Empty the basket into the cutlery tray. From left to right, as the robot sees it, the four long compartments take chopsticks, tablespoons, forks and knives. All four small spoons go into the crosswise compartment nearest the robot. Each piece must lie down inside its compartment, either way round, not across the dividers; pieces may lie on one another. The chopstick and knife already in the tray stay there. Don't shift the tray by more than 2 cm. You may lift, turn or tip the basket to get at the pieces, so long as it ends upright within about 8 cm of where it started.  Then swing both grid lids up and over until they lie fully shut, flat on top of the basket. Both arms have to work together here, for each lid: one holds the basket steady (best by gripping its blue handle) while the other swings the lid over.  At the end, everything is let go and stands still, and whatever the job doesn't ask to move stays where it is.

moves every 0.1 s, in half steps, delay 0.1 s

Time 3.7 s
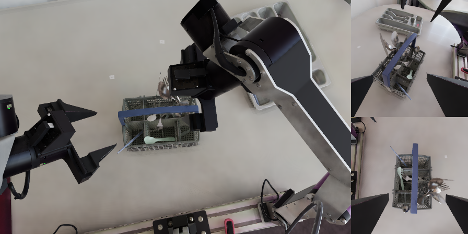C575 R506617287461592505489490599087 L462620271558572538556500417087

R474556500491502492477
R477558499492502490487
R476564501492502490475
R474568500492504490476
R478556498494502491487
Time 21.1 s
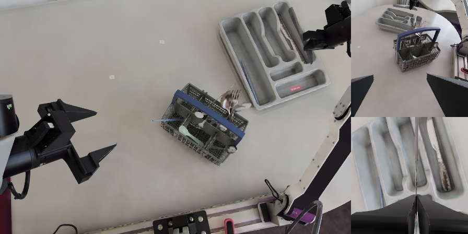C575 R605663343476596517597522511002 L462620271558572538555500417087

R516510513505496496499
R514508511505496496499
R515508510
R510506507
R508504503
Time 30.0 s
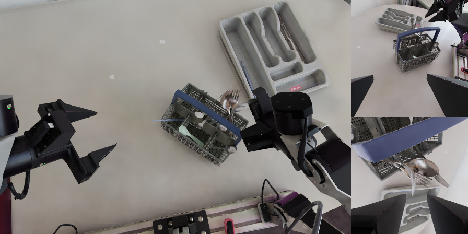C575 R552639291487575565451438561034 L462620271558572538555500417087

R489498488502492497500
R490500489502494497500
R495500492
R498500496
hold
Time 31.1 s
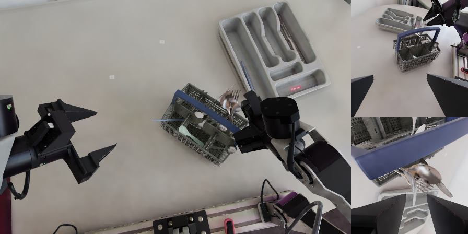C575 R549645293487574566449438559034 L462620271558572538555500417087

R497530519
R500520512
R501512506
R499504502499500502466
R499502502499500502466
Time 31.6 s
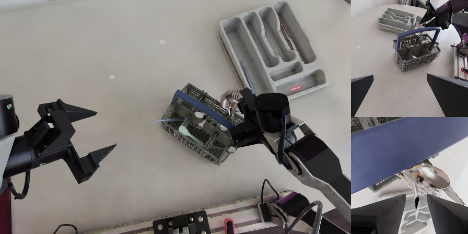C575 R549648295487574566449438560020 L462620271558572538555500417087

R502502501500500500480
R503504499
hold
hold
R502486508498498496496
R502470518497498491496
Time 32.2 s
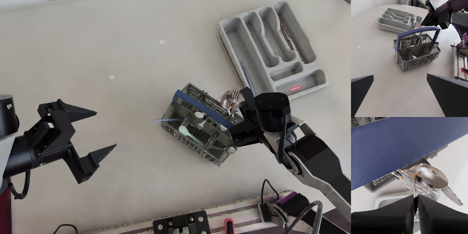C575 R548648296487574566449438560004 L462620271558572538555500417087

R511446524498498489496
R516422530501498491496
R531406525504500500496
R543398518508500505496
R558402506511504509496
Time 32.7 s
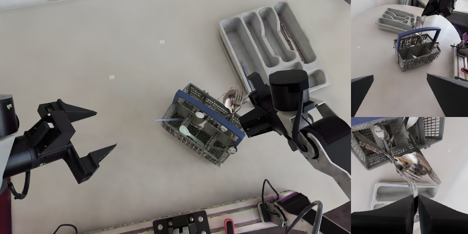C575 R554634299489578562443444560005 L462620271558572538555500417087

R569404500513508513496
R579416499509518508496
R584426502505526503496
R552452505506516499496
R519472508506506499496
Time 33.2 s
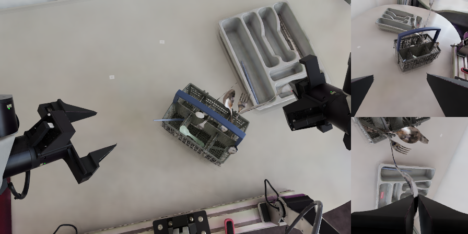C575 R572618299494575566454439565005 L462620271558572538555500417087

R501490503
R499492502
R499490502
R499490502
R499492502
R499496502
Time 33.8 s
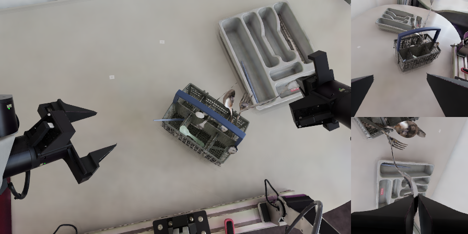C575 R572618299494575566454439564005 L462620271558572538555500417087

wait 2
R524480499497510512496
R550460497494520524496
R564454504493528529496
R563462510493530529496
R558480521493530526496
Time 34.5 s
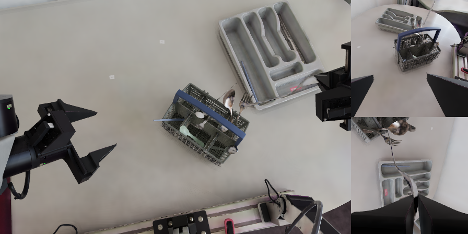C575 R581611298490576564475436572005 L462620271558572538555500417087

R555492526494532524496
R548510533495532523496
R542520539495532523496
R534534546496534521496
R527544551497534519496
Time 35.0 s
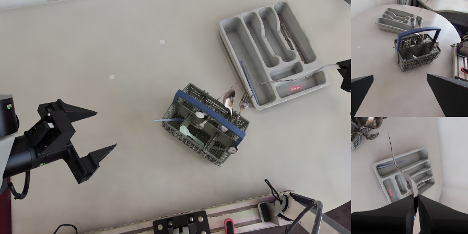C575 R591612306492576564510436577005 L462620271558572538555500417087

R521554549495534518496
R515564548494532517496
R506566549494532517496
R500566548495532518496
R497566546495532518496
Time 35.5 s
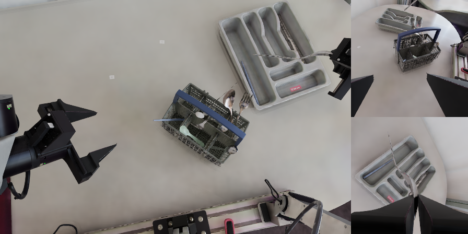C575 R595624318500577564543442569005 L462620271558572538555500417087

R496566543495532518496
R493568543495530518496
R492568542495530518496
R490570541495532518496
R490570541495532518496
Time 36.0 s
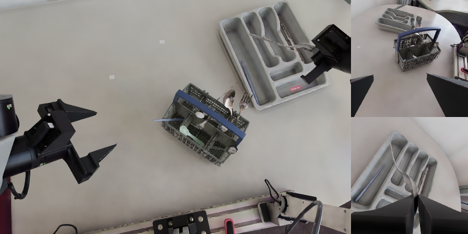C575 R594638328505578562570453553005 L462620271558572538555500417087

R491570540495532518496
R491570540495532518496
R491570540496532517496
R491572540496532517496
R490574534496532517496
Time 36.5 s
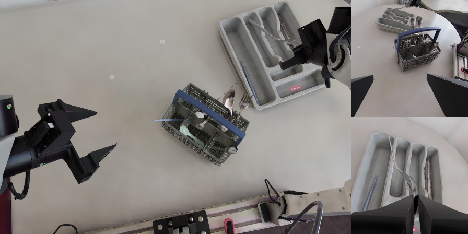C575 R591653338510580559590467529005 L462620271558572538555500417087

R488576533496532517496
R490548520496518509496
R487550516496514509496
R486554515499522513496
R486554515500520512496
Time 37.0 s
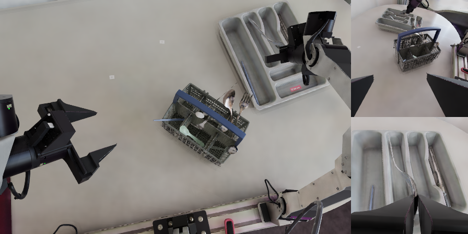C575 R589666344512583555597480510005 L462620271558572538555500417087

R487554506497512508496
R492548502498508503496
R493542500498506503496
R494536498
R494530498498502503496
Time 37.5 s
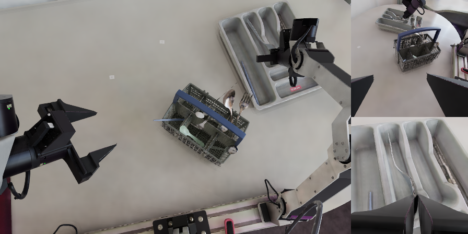C575 R587675345512584553599484503005 L462620271558572538555500417087

R494524498498504503496
R496522500
R496520500
R495522497501502503496
R495520497
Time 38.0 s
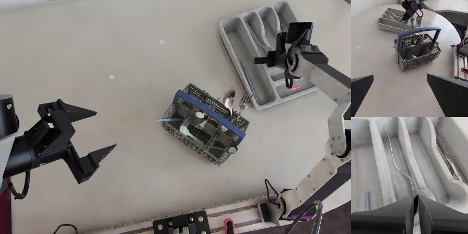C575 R586680346512584553599485501005 L462620271558572538555500417087

R495514497
R497508498
R497504498
R498504499
R498504499
R498504499
R498504499
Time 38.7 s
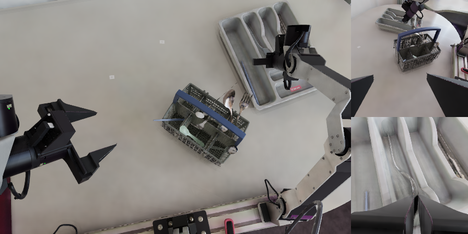C575 R586681345512584553599486501005 L462620271558572538555500417087

hold
hold
hold
hold
R500500500500502500514
R500500500500502500511
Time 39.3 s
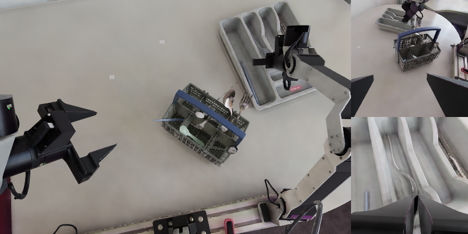C575 R586681345512584553599486500007 L462620271558572538555500417087

R498500499500500500507
hold
hold
hold
R500460488497496498500
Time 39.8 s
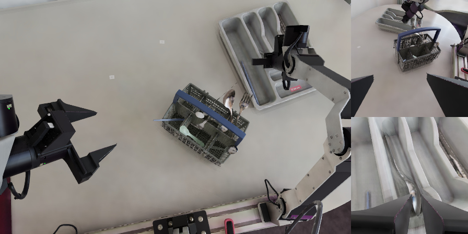C575 R585681346511584553599486500015 L462620271558572538555500417087

R495420478494490494500
R490394482494480487500
R487386494496472481500
R483408494492468478500
R483426494491468480500
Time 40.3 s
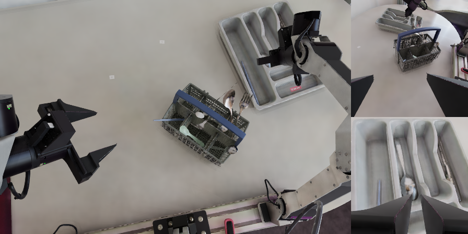C575 R584664340513588547595475520015 L462620271558572538555500417087

R479440489490470479507
R476446485490470479507
R468452479490468479507
R469454475490468479500
R461458468490468479500
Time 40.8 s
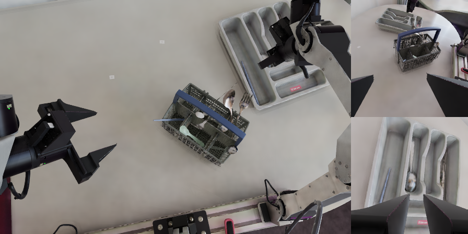C575 R579653334518590541579462548024 L462620271558572538555500417087

R456460465490468479500
R452464460489468481500
R452466457489468481500
R453468455489468481500
R453468455490466482500
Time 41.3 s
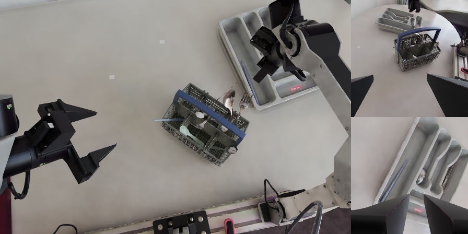C575 R569646324524590536555457571024 L462620271558572538555500417087

R455468459490466482500
R458468458489466481500
R458470461489466481500
R461470465490466482500
R460470467489466481500
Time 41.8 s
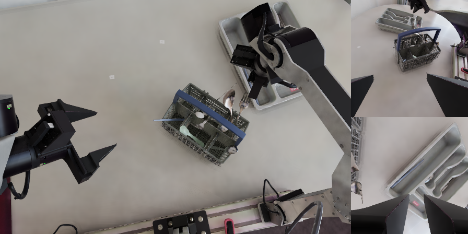C575 R560640314529590534524459588024 L462620271558572538555500417087

R461470468489468481500
R457472470488466482500
R459476471488466482500
R458480473489466481500
R457484475489466481500
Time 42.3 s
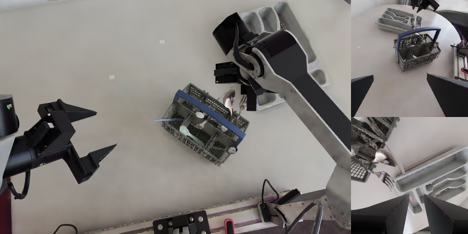C575 R551634307534588533492467594024 L462620271558572538555500417087

R456486476488470482500
R461490482489474484500
R468492487492478487500
R481496492495488492500
R484496495497490493500
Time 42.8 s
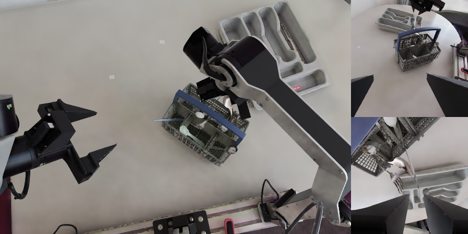C575 R543632303538586533470477593024 L462620271558572538555500417087

R484496495497490493500
R483496494496488495500
R484496495496488495500
R485496493497490493500
R484496495495490492500
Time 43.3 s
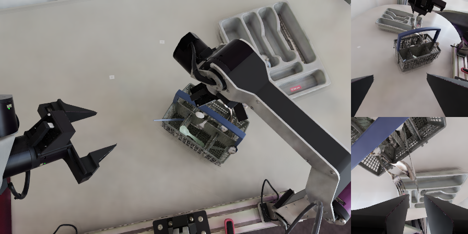C575 R540632301539585534461481590024 L462620271558572538555500417087

R486498496496492495500
R491498499
R497496498
hold
hold
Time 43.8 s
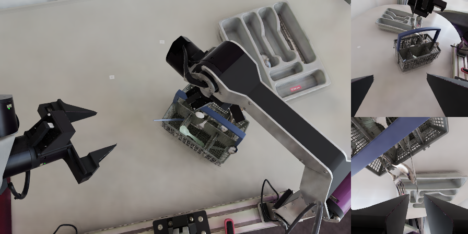C575 R538632301540585534458484589024 L462620271558572538555500417087

R507516507
R516536515
R521544516
R526540512
R520532510
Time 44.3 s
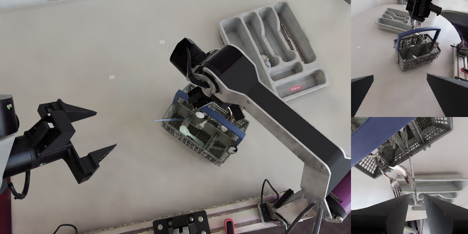C575 R540639304539585534457484589024 L462620271558572538555500417087

R520526510
R513516506
R509506501
R503500499501500498476
R502498501501500498476
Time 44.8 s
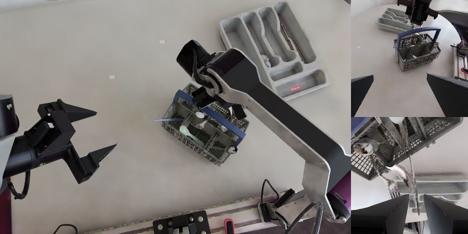C575 R542642305540585534457484589011 L462620271558572538555500417087

R502498501500500500489
hold
hold
hold
R502482508500500500497
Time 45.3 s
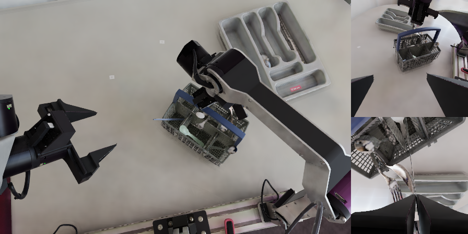C575 R543642305541585534457485589003 L462620271558572538555500417087

R504464517497500498497
R516438523497502501498
R523422527501504506498
R542414523507508514498
R557410518510512521498
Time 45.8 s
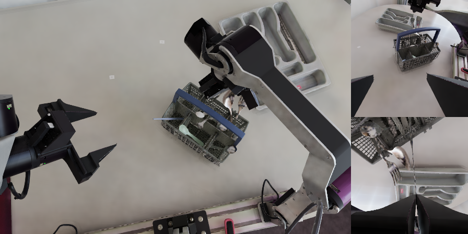C575 R548630309540586531458487590002 L462620271558572538555500417087

R573412512515518524498
R577414509520522527499
R550446504514514516499
R522474500506504506499
R498496496
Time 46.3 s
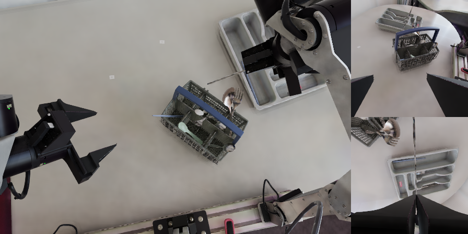C575 R561615311530588537473471592002 L462620271558572538555500417087

R498502496
R498502496
hold
R520508517496512507499
R541514536496526514499
R541512536498524511499
R539516535500522512499
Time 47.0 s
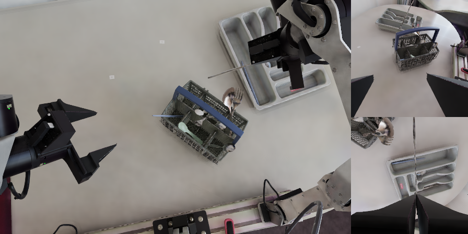C575 R566617315528591531485472595002 L462620271558572538555500417087

R543522537501528517499
R543516533502524511499
R543524533502522511499
R544530535504526517499
R544526528501524513499
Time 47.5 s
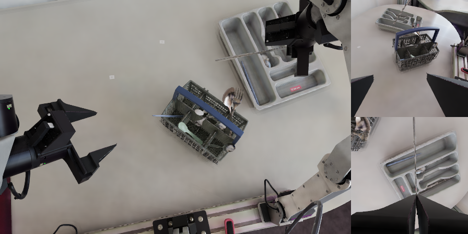C575 R575622322522593529507469595002 L462620271558572538555500417087

R545532527501524513499
R544538531504526517499
R541530524504522512499
R545536522501524513499
R546544525502528518499
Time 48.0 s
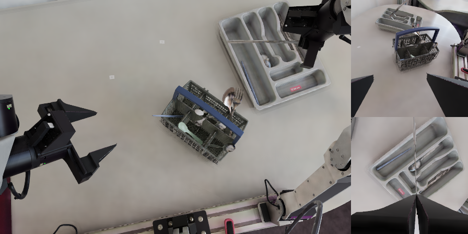C575 R584629329516595527528469591002 L462620271558572538555500417087

R542534520503522514499
R545540519501522513499
R544544524504526517499
R540534519503522514499
R546540518501522513499
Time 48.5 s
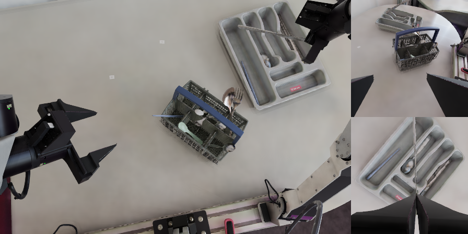C575 R595638334509596528549471582002 L462620271558572538555500417087

R547546523504526517499
R539536518503522514499
R544542517501522513499
R545546522505526518499
R540538519505522515499
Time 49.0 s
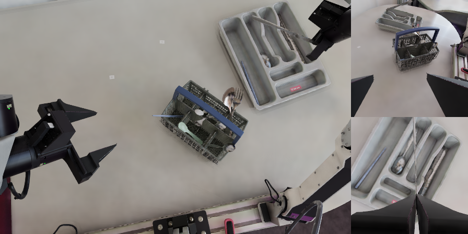C575 R603647340502595532567475570002 L462620271558572538555500417087

R545544515501522513499
R545548522504526517499
R537540519504522512499
R541548517503522514499
R539552521505526518499
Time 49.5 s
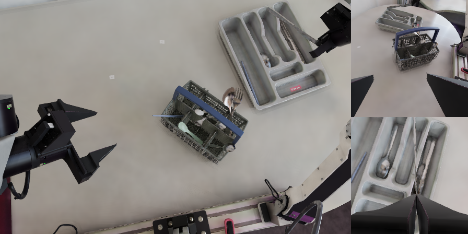C575 R612657344497594534582483555002 L462620271558572538555500417087

R534544517503520514499
R527558510500520514499
R517566511500524519499
R512562508499520516499
R509556501498512511499
